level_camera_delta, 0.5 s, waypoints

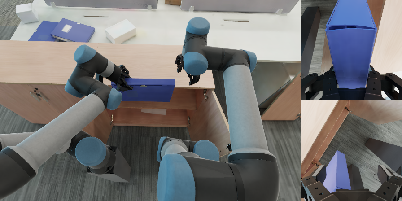R 181 665 494, 4 100 -1, 54 -3 -84, 85. L -93 717 488, 53 84 11, 2 -14 99, 37. Camera 1402, 2 88 48, 100 -2 0

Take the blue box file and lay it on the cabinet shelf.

R350502496517555495500 L500500500500500500463
